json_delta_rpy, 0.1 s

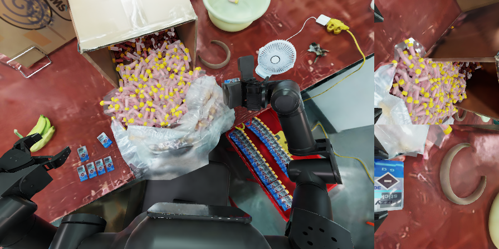R 531 -204 81, 58 7 -81, 20 -98 6, 67. L 254 433 238, 75 -33 -57, -37 -93 4, 105. Camera 203 6 752, 20 0 -98, 2 -100 0

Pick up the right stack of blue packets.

{"right": {"position": {"x": -6.9, "y": 12.9, "z": 9.1}, "rotation": {"roll": -0.8, "pitch": -1.0, "yaw": 3.9}, "grip": 0.52}}
